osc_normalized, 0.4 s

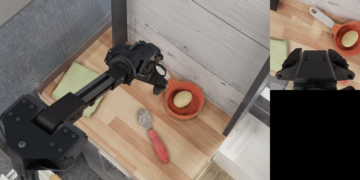R 333 48 78, 10 7 -99, 35 -94 -3, 55. Camera 41 -188 837, 32 29 -90, 66 -75 0

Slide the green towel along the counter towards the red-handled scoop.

[-0.180, 0.269, 0.006, -0.029, 0.065, -0.111, -0.99]
